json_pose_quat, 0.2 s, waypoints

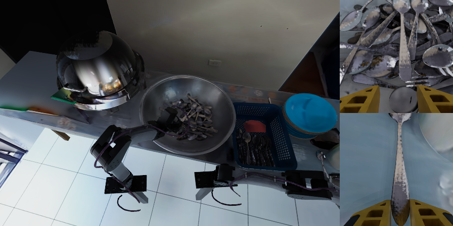R -56 -796 20, 67 -40 -63, -19 -91 37, 14. L 307 -54 107, 57 -46 -68, -61 -79 3, 33. Camera -185 -3 961, 54 -1 -84, -5 -100 -2
{"right": {"position": [-0.056, -0.796, 0.020], "rotation": [0.213, 0.903, -0.020, 0.373], "gripper": 0.014}, "left": {"position": [0.307, -0.054, 0.107], "rotation": [0.140, 0.871, -0.288, 0.374], "gripper": 0.033}}

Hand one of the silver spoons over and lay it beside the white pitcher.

{"right": {"position": [-0.053, -0.792, 0.020], "rotation": [0.201, 0.902, -0.023, 0.382], "gripper": 0.000}, "left": {"position": [0.307, -0.056, 0.108], "rotation": [0.143, 0.869, -0.287, 0.378], "gripper": 0.034}}
